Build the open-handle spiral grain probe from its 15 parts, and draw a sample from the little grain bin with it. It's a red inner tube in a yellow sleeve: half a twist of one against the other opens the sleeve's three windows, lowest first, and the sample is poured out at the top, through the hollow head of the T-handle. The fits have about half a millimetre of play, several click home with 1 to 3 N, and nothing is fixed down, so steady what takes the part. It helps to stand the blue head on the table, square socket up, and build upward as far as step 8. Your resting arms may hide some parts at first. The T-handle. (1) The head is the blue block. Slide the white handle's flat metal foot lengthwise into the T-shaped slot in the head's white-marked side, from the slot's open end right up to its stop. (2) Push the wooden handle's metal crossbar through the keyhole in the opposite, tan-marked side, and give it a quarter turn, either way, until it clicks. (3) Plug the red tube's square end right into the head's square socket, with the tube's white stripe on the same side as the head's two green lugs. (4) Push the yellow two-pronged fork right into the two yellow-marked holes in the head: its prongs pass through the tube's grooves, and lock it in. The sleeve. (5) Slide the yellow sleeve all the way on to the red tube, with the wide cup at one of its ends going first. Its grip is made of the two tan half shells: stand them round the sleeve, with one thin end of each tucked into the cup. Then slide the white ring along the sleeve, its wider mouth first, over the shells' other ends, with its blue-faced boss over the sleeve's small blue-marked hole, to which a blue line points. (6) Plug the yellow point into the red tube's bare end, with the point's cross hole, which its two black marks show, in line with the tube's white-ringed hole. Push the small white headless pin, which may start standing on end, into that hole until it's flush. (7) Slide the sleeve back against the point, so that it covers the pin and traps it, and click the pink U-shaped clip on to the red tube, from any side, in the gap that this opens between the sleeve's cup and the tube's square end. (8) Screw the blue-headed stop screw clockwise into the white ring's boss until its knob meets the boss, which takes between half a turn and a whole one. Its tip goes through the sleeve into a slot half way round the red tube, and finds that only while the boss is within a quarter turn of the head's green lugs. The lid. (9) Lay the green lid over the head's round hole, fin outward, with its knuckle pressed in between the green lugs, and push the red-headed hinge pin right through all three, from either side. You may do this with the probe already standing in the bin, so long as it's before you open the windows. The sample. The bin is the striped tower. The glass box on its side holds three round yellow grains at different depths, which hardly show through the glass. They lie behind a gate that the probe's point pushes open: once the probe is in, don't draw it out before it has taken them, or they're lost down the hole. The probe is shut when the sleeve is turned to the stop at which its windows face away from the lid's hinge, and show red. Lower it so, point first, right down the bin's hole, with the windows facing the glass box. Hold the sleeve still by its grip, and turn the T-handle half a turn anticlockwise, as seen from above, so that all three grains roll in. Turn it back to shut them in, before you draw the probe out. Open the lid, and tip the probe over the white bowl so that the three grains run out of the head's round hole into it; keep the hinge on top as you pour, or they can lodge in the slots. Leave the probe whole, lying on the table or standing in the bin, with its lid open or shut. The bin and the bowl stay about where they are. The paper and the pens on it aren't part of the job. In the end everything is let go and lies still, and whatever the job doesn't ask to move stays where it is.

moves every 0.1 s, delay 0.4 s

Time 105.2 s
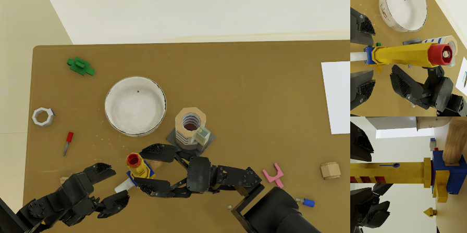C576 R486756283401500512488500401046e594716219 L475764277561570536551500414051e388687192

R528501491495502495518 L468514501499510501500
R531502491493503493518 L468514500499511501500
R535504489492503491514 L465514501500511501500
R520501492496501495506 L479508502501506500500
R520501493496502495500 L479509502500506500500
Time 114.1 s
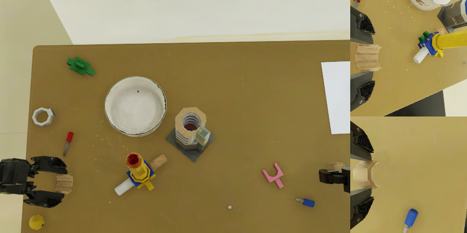C576 R610784286494597525401497488047e637649232 L439782278567574497492502400048e392693207

R479485483496511513490 L494498503507503517490
R477486486496511513490 L494499503506503518490
R477488486496512512490 L495499504506503518490
R474488487495512513490 L494500505506503518490
R473489487494512513490 L494500506506503517490
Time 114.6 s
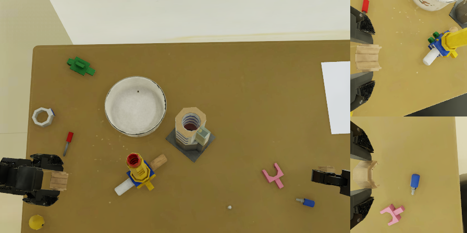C576 R600776282479595525403477507047e635638234 L436780279548588504489511401048e386685204

R473491489494511513490 L495501506505503517490
R471492489494511513490 L495501506504503518490
R469493490493511513490 L496502507504503518490
R468494490492510514490 L496502507504503517490
R468495492492510514490 L496503506504503517490
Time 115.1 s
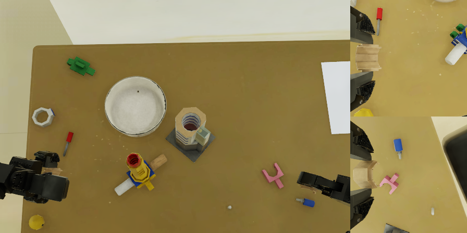C576 R587769276462589525416456530047e635634234 L431781282516598513479517404048e386685204

R468496495492510513490 L495504506504503518490
R467496497492510513490 L495505505502503519490
R467497497491510512490 L495505506502502519490
R467498498490509512490 L495505507502502518490
R465498499490509513490 L495506505502503518490
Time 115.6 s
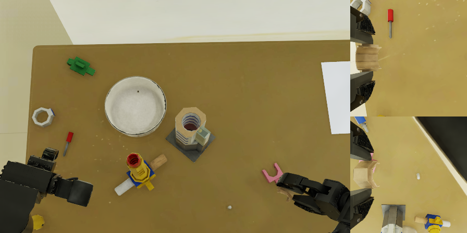C576 R571766272446581523437443553047e637639231 L427782286484596522469516406048e392693208

R465500501490509513490 L495506505502502518490
R465500501489508513490 L495507504501502518490
R465500503489508513490 L497509504500502515490
R465501504489508512490 L498512503500501512490
R479501503494504507490 L499508502500500507490e515510500
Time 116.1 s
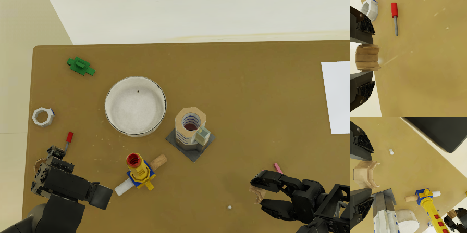C576 R553765271432570521463442572047e638653225 L423784289453584527461508408047e402703214

R480501504494504507490 L500506500
R471502505490506510490 L499507499
R477501502493504508490 L499506499
R479502504493503507490 L500503500
R471503506489504509490 L500501500
